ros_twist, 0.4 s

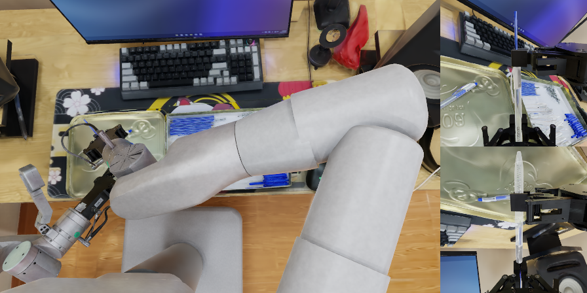R 339 94 149, 43 56 -71, -68 72 15, 2. L 284 60 81, 79 -54 -30, -25 -72 65, 8. Camera 164 -166 768, 23 0 -97, -2 -100 -1

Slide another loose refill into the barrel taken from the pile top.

right_twist: {linear: {x: 0.000, y: -0.002, z: 0.003}, angular: {x: 0.00, y: 0.00, z: 0.00}}
right_gripper: {position: 0.012}
left_twist: {linear: {x: 0.000, y: 0.000, z: 0.000}, angular: {x: 0.00, y: 0.00, z: 0.00}}
left_gripper: {position: 0.000}
